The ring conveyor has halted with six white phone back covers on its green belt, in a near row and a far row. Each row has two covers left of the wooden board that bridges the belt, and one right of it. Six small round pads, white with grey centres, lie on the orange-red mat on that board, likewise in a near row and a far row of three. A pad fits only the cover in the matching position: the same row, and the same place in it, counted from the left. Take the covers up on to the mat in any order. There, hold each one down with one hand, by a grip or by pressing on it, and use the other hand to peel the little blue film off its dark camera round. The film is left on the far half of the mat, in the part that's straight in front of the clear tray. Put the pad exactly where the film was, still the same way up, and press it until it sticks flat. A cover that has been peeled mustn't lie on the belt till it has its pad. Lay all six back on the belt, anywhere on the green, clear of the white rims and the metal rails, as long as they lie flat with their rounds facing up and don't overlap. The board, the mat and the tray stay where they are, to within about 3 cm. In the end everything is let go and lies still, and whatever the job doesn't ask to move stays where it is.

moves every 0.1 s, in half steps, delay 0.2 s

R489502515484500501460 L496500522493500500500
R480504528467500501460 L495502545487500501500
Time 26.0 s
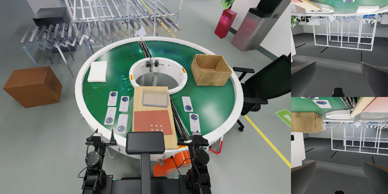C549 R576682342503506600400501503084 L449676340501499600400502501084

R481496530469502502460 L492496563487500501500
R486496527475506504469 L493490571488500499500
R485502524474506506482 L492490573487500501500
R487504525474508506494 L492494573486502499500
R485506524474508506500 L491500575483502500500
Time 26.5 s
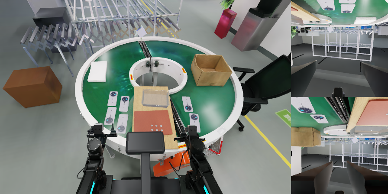C549 R571683347502530595400501502023 L447678353499514599400502499084

R485508524473508507500 L491506575482502502500
R492506514484506506500 L495504545489502502500
R492508514484508506500 L495510545487500501500
R488508521478510506500 L493514561483500500500
R484510526476512510500 L490520572477500501500
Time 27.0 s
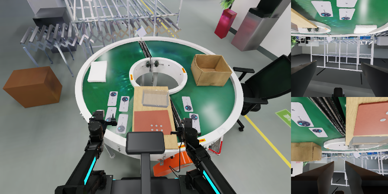C549 R567685352504549587400499506020 L445679369499527596400502498084

R492508514484510506500 L491516543484500501500
R492508514484510506500 L492518541484500501500
R490510520480512508500 L491524557480500500500
R485514524477514511500 L490526569477500501500
R491510513485512507500 L491522543484502501500
